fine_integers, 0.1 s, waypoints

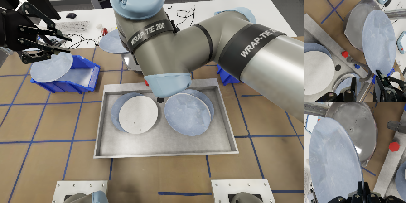R 590 72 354, 53 20 -82, -78 -27 -57, 5. L 519 243 456, 43 -51 -75, 55 -50 66, 30. Camera 227 -10 687, 41 4 -91, -2 -100 -6
58992,7222,35366,-21234,15047,-4521,502,51927,24313,45578,22382,9464,2722,3034

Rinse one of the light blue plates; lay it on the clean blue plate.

59741,6768,36339,-21252,15151,-4461,49,51946,24278,45562,22332,9477,2822,3117
